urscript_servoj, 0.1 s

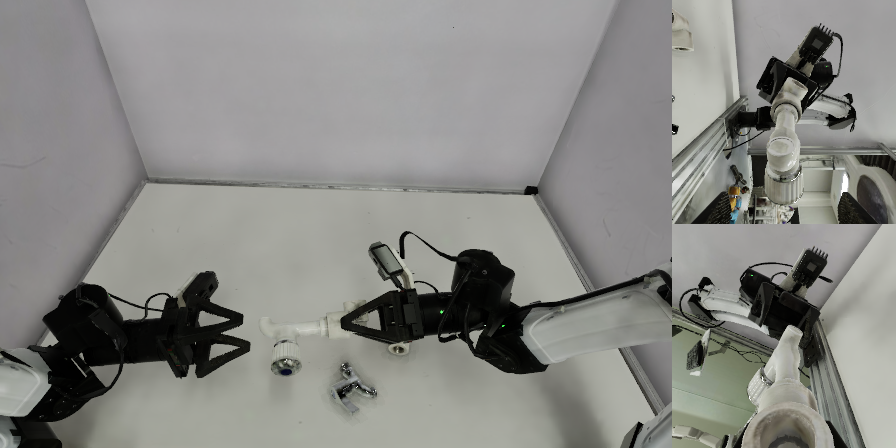R joints 48 93 33 55 -49 57, 166 -19 205, -13 99 -6, 50 2 -87, 38. L joints -38 67 5 65 45 -92, 146 134 200, 12 -99 2, -1 2 100, 62. Camera -165 -2 682, 75 1 -66, 3 -100 2
servoj([0.8462, 1.6316, 0.5831, 0.9664, -0.8576, 0.9886]) # right
rq_move(154) # right
servoj([-0.6616, 1.1771, 0.0886, 1.1302, 0.7915, -1.6043]) # left
rq_move(86) # left

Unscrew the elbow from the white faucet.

rq_move(255) # right
servoj([-0.6819, 1.2086, 0.0866, 1.1736, 0.7681, -1.6097]) # left
rq_move(110) # left
